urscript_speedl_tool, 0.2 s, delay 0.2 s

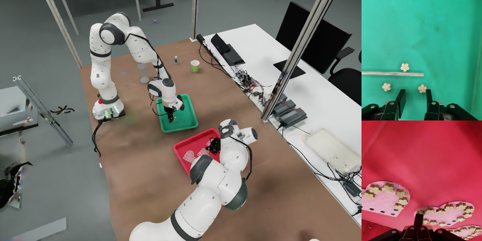R 173 1173 672, -62 76 18, -27 1 -96, 0. L -78 1176 915, 0 100 0, 27 0 -96, 33. Camera 1196, 0 79 61, 100 0 0

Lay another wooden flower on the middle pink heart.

speedl(in_tool([0.000, 0.000, 0.000, 0.00, 0.00, 0.00]), a=5) # right
rq_move(254) # right
speedl(in_tool([-0.001, 0.001, 0.002, 0.00, 0.00, 0.00]), a=5) # left
rq_move(158) # left
